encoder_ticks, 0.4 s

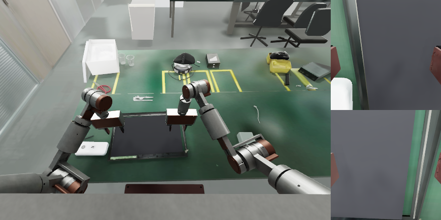R joints 141 -103 -110 -55 13 106 23, 494 -74 56, -1 8 -100, 5 -100 -8, 78. L joints -108 -94 118 -99 -10 114 -36, 475 282 57, 1 -8 -100, 7 -99 8, 77. Torso joints 27. Base. Camera 64 0 778, 62 0 -79, 0 -100 1
3652,882,798,1417,2191,3250,2307,78,815,978,3388,918,1936,3349,1638,77,27,0,0,2048

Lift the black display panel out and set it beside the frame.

3667,885,761,1443,2226,3231,2331,76,815,975,3395,933,1937,3335,1635,76,27,0,0,2048
